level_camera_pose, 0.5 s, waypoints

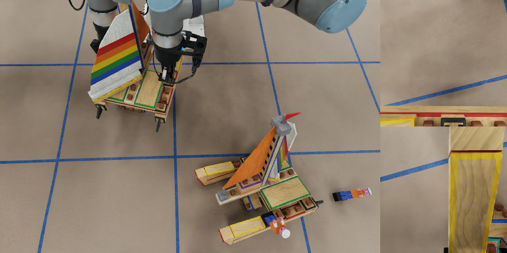R -216 684 523, -4 98 -17, 98 0 -21, 32. L -34 641 451, 0 100 0, -22 0 -98, 13. Camera 816, 4 91 41, 100 -5 0
R446671381496598483598500479032 L491660363500600500478500402013

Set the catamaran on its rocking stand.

R437685382496598483598500479000 L482675365500600500478500402000
